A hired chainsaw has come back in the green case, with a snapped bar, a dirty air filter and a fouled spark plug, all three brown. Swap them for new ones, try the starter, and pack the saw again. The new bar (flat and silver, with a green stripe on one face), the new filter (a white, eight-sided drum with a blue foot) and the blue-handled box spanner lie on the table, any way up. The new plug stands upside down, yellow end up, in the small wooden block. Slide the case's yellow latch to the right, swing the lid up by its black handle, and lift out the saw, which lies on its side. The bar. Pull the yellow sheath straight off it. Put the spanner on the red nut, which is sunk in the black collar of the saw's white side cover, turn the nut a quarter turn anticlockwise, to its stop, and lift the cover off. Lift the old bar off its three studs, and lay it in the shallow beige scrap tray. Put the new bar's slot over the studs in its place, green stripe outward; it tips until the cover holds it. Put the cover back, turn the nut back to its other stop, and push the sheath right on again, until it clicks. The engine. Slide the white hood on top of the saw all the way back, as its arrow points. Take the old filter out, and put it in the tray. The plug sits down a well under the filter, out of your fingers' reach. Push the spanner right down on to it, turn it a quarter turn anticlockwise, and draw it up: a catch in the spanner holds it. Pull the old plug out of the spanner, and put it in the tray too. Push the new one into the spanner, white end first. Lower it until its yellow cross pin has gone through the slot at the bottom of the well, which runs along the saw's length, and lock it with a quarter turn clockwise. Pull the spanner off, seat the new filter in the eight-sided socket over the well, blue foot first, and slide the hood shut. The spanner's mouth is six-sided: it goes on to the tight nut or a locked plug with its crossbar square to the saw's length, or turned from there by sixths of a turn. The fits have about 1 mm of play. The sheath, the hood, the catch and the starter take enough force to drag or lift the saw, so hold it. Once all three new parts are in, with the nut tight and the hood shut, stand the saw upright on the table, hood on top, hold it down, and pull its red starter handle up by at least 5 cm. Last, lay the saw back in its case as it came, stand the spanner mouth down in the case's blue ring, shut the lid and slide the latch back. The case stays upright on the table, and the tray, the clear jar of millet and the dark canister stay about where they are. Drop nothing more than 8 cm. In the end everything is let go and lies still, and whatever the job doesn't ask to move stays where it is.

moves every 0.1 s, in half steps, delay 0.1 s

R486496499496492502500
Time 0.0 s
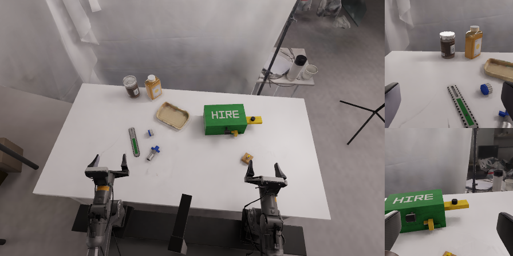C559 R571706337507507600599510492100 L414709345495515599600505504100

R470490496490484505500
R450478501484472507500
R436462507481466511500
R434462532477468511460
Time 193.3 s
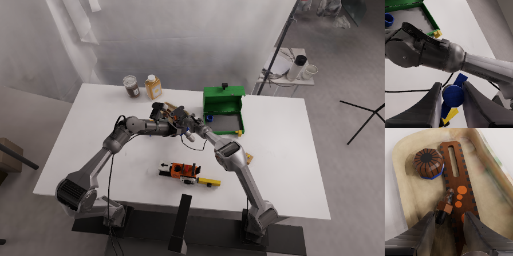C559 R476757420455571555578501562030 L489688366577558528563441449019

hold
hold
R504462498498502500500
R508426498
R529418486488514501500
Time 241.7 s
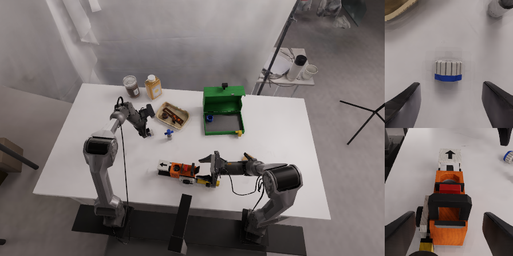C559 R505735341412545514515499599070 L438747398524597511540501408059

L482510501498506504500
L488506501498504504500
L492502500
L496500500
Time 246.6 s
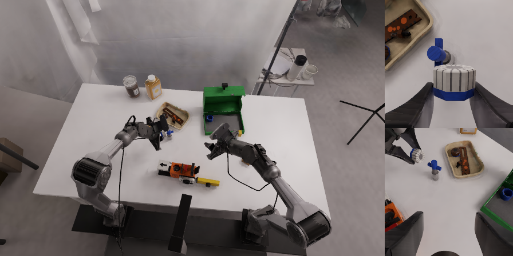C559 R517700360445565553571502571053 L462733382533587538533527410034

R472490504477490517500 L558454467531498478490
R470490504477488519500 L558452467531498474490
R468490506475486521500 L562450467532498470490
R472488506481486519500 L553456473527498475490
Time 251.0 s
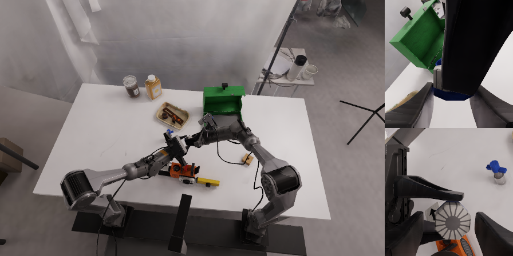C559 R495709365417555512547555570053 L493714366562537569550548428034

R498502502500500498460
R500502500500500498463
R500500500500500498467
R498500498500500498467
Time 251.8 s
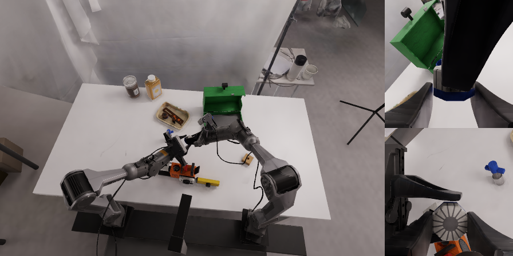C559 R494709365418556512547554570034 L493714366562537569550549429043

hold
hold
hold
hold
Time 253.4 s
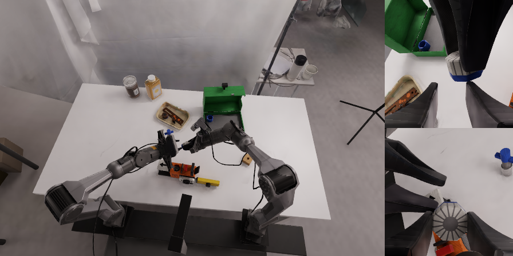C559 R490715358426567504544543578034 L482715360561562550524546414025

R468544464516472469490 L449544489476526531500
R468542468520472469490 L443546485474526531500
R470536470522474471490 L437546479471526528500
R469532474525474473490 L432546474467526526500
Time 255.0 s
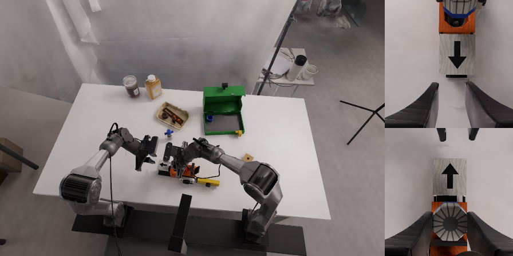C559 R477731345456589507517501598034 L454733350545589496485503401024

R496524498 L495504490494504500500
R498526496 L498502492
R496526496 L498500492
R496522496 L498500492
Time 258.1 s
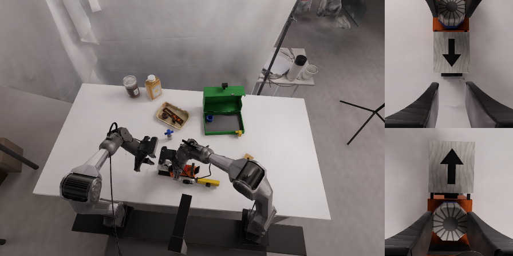C559 R477740345471596505517499599034 L453733349545589492483500401024

R508522498498500492490
R508522498498500492490
R508522498498500492490
R508522498498500492490
R508522498498500492490
R506520498498500494490
R508520498498500494490
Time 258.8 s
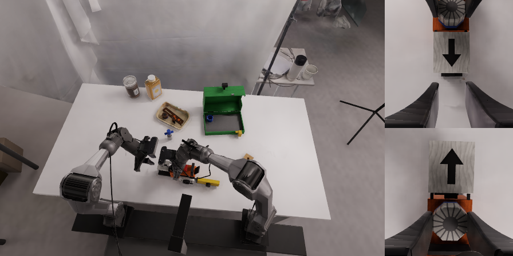C559 R477740345472596506517499599034 L453733349545589492483500401024

R508520498498500494490
R506520498498500494490
R508520498498500494490
R508520498498500494490
R508520498498500494490
R508520498498500494490
R506504498498500492490
R504488498495500490490
R506488498495500484490
R508488498495500480490
R510486497497502480490
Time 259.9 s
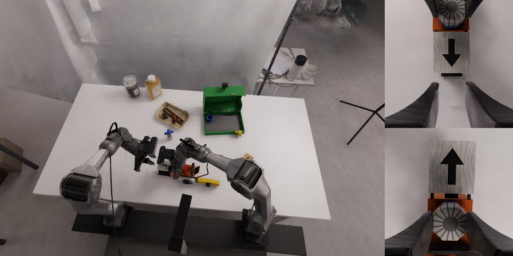C559 R477740345477597504516500599034 L453733349545589492483500401024

R510486499499502482490
R508488502499502488490
R506488504500500494490
R504488504
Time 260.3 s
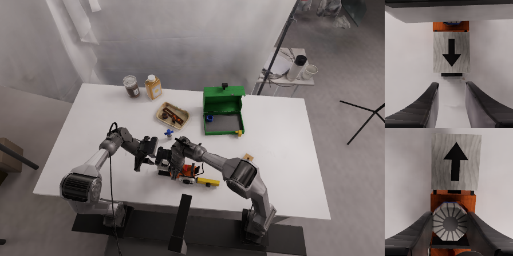C559 R478740344486599501516501599034 L453733349545589492483500401024

R502488504
R502488506
R502488506
R500490506
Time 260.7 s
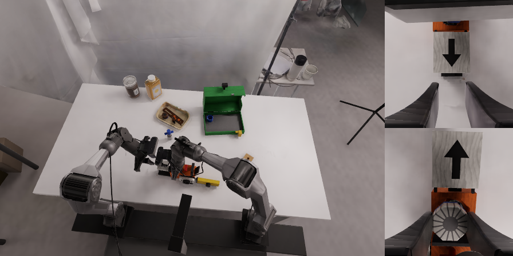C559 R478739344486599501516501599034 L453733349545589492483500401024

R500492504
R498494502
R500496500
R500496500
R500496500
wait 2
R502500504504502506490
R506504506505502512490
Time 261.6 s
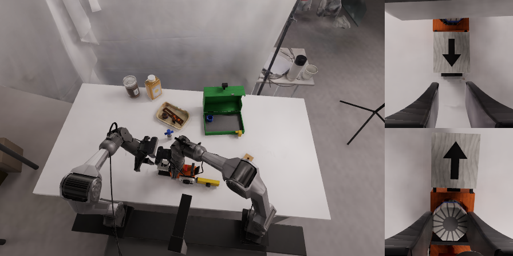C559 R478738344486599502516500599034 L453733349545589492483500401024

R506508506505502510490
R504508506502502506490
R500506504
R500504502
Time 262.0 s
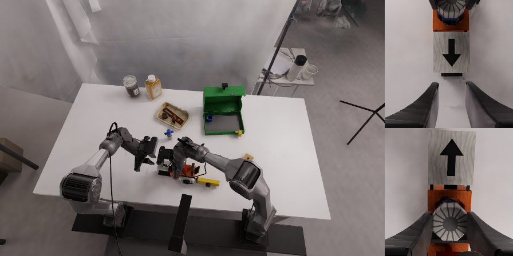C559 R479738345483598505517498599034 L453733349545589492483500401024

R500506500
R500504500
R502504500
hold
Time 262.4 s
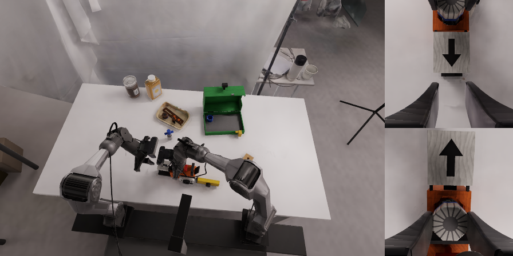C559 R479739345482598505517498599034 L453733349545589492483500401024

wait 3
R498502500
R496506498498500500490
R496506498
R496506498
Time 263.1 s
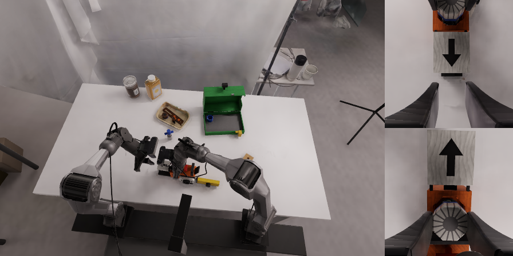C559 R479739345482598504517499599034 L453733349545589492483500401024

R498508500498500502490
R498512500
R498516500500500504490
R500518500
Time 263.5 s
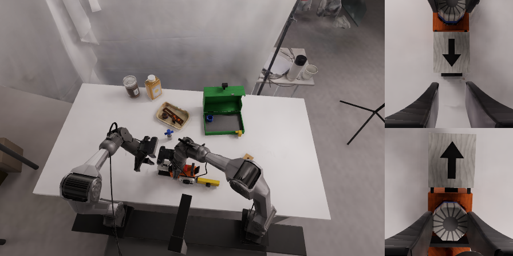C559 R478739345480598504517500599034 L453733349545589492483500401024

R502520500500500504490
R502518500500500506490
R502518500500500506490
R502512500500500506490
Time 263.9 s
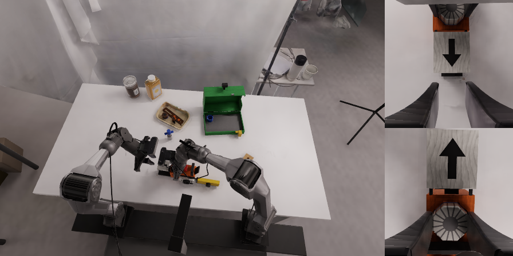C559 R478742345477597504517500599035 L453733349545589492483500401024

R502506500
R502508500
R502508500
R502506500
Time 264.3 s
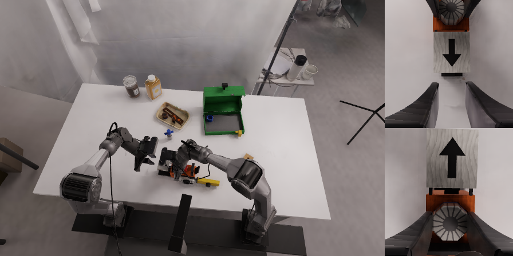C559 R479743345475597504517500599035 L453733349545589492483500401024

R502506500
R502508500
R500506500
R502506500
R502506500
R500506500
R500506500
R500504500
R500504500
R500504500
R500504500
R500504500
R500504500
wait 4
R500504500500500500514
R500502500500500500511
R500502500500500500508
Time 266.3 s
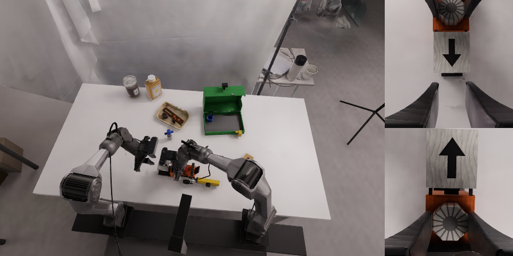C559 R478743346474596505517499598045 L453733349545589492483500401024

R504500496
R504500496
R504500496
R510476495
R516454493
R524428491504500500500
R526404493510500503500
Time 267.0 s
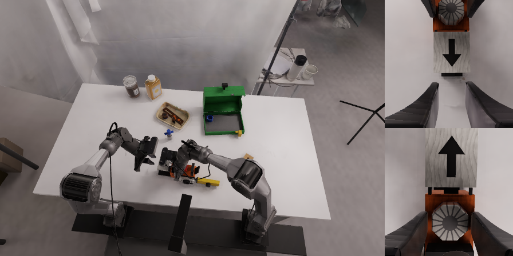C559 R480742344476597503517501599045 L453733349545589492483500401024

R522398499527500513500
R518408503539500518500
R518422505547498521500
R512428503549496525500
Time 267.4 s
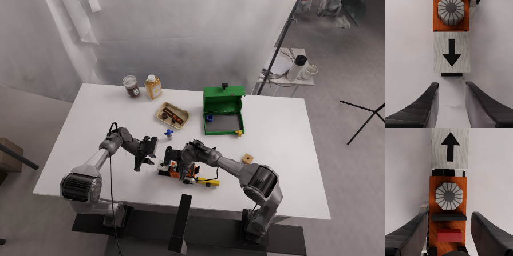C559 R485732344472595515517490598045 L453733349545589492483500401024

R510430505550496529526
R510432505548494531526
R512434505546492534513
R514436505544490536500
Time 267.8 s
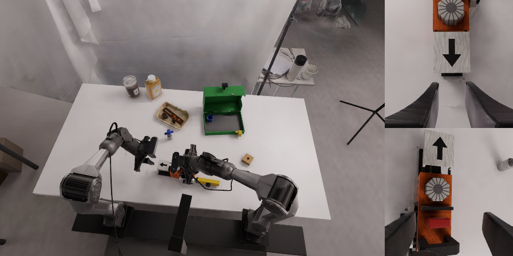C559 R489726344460583538516466593070 L453733349545589492483500401024

R516440503540488540500
R516444501538486544500
R522452499531484548500
R526460499523482551500
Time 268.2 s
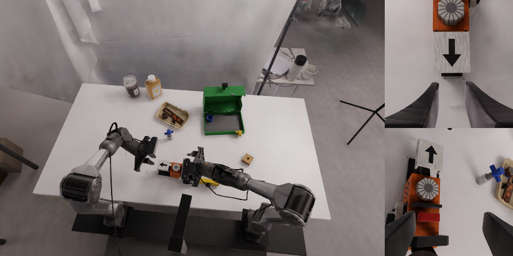C559 R494723343443566548517452586070 L453733349545589492483500401024

R528474496507480550500
R528484490493478548500
R523496485480480541500
R521506487470484536500
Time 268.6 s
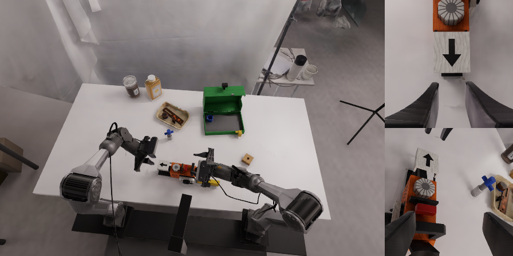C559 R500724343424551541520458589070 L453733349545589492483500401024

R518516491465488528500
R514516493465490522500
R508508498475492515500
R506506500479494513500
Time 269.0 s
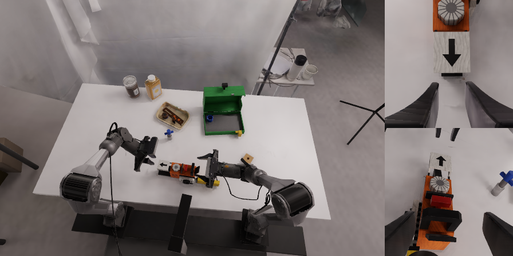C559 R503730341417549526519480596070 L453733349545589492483500401024

R504502504485496511500
R502500506487496511500
R502498508488496509500
R501494510492498506500
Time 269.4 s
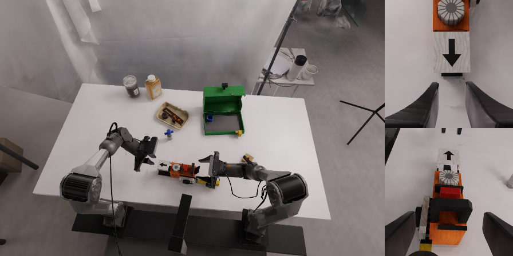C559 R505733339414548519518492598070 L453733349545589492483500401024

R501492512492498506500
R501494514492498506500
R499490514496498506500
R497486514
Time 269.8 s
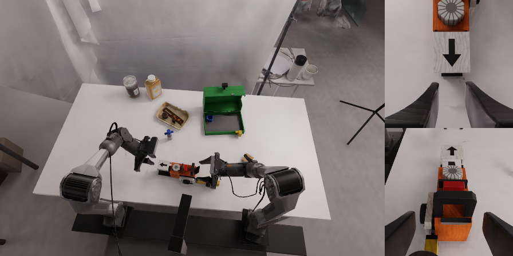C559 R505735339413547514517501599070 L453733349545589492483500401024

R497482514504500504500
R497482516506500504500
R497482516506500504500
R497482514506500504500
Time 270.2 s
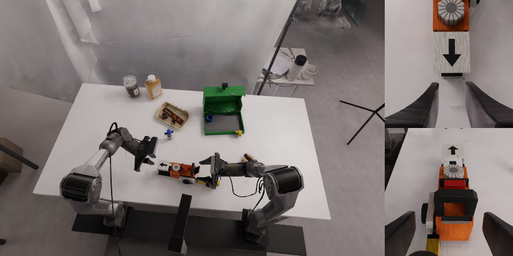C559 R505735339413547514517502599070 L453733349545589492483500401024

R497484512506500502500
R498490506
R500492504
R500494502
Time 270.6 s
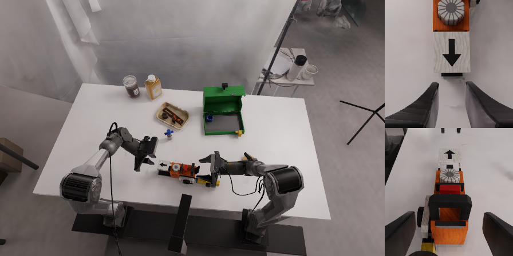C559 R505734341412546514517501599070 L453733349545589492483500401024

R500496502
hold
hold
hold
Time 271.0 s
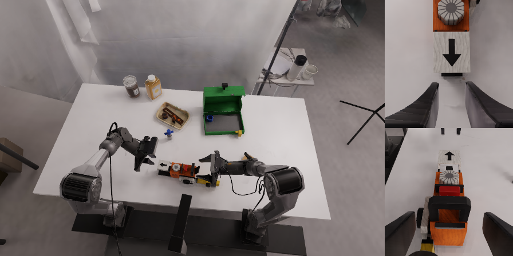C559 R505733341412546515516500599070 L453733349545589492483500401024

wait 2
R480510503
R460518504
R448526507500500500500
R448530509
R466524508
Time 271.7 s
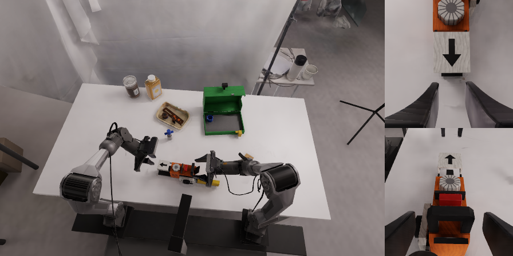C559 R499735341412545515516499599070 L453733349545589492483500401024

R484516505
R494512500
R496512498
R496512498
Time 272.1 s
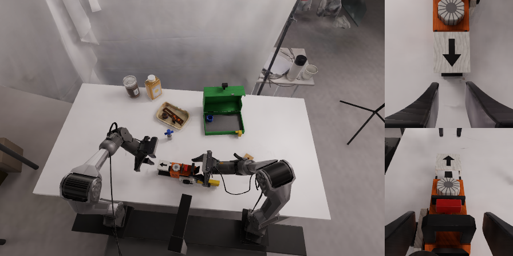C559 R497736342412545515517499599070 L453733349545589492483500401024

R498510498
R498508498498500500460
R498504500500500500460
R500502500500500500460
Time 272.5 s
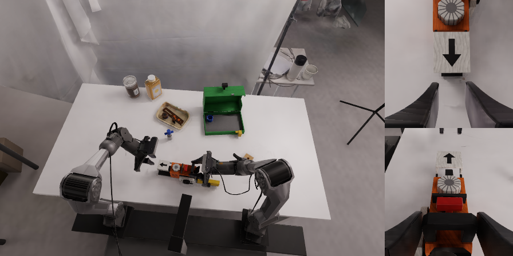C559 R496737342412545515517499599052 L453733349545589492483500401024

R500502500498500500460
R500502500498500500460
R500500500498500500460
L500522498
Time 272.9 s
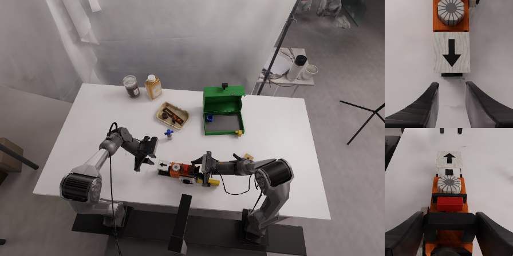C559 R496737342412545515517499599052 L453733349545589492483500401024

L500544498
L500560498
L504564498
L526544495
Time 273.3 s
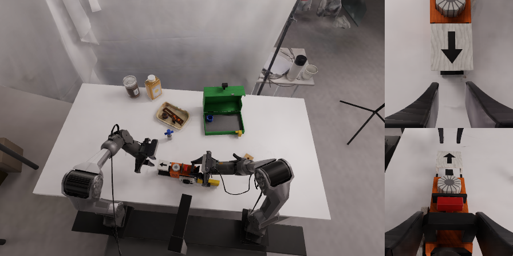C559 R496737342412545515517499599052 L453739349544590492483500401024

L546524491
L561510487
L567504484498494498500
L571502482498496496500
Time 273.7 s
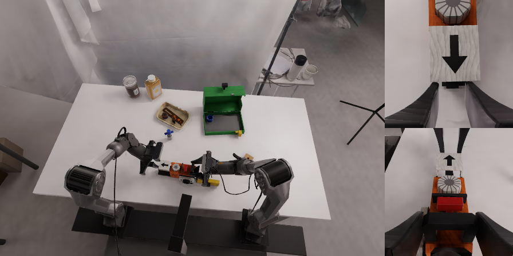C559 R496737342412545515516500599052 L459743348543590494482502402024

L575500482498496496500
L565500484
L555498487496498496500
L545498490
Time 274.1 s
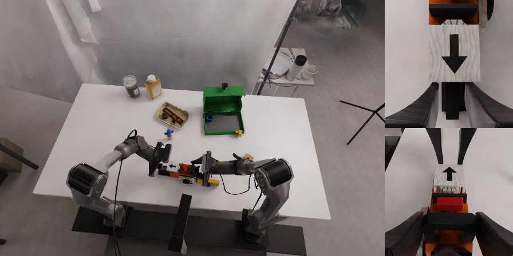C559 R496737342412545515516500599052 L467744347543590494483502401024

L543498490
L540498490
L536498490
L534498490
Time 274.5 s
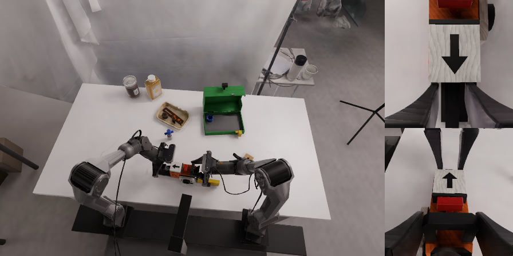C559 R496737342412545515517500599052 L470744347542590494484501401024

L534496490498500494500
L532496490498500494500
L531496488498500494500
L510492493498500494500
L488488499498500494500
L492468496498500492500
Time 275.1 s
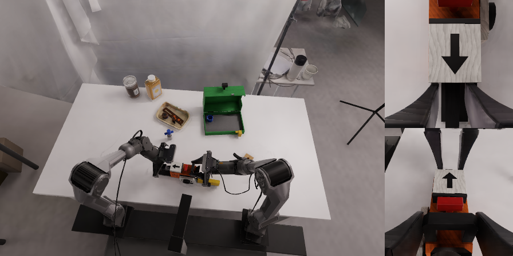C559 R496737343412545515517500599052 L470744347542590494484501401024

L498446494498500492500
L531448488497500488500
L551460487497500486500
L547476489497500488500
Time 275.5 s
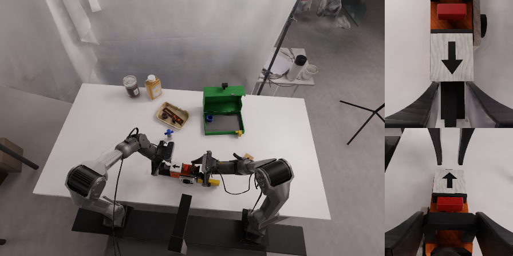C559 R496737343412545515517500599052 L472738346546589493484500401024

L549482489497498488500
L547486489497498488500
L546488491497498488500
L540490496499498490500
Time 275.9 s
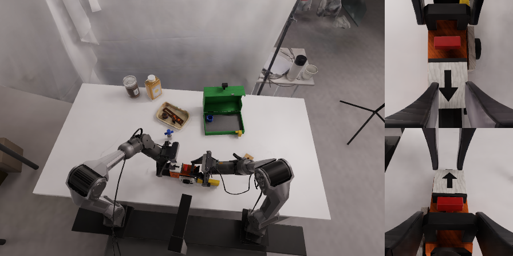C559 R496737342412545515517500599052 L479735344551585490483499402024

L534492498500496492500
L530494500500496492526
L528494500500496494526
L528494498500498494513
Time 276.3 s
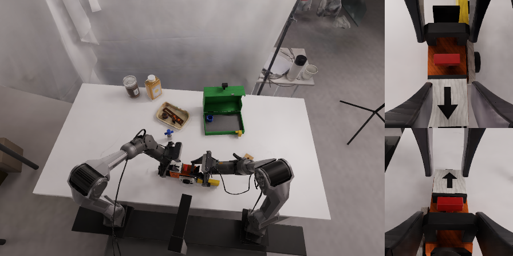C559 R496737342412545515517500599052 L482735343553584490483500401042

L528492498500498494500
L526494499500498492500
L520494501500498494500
L514496501
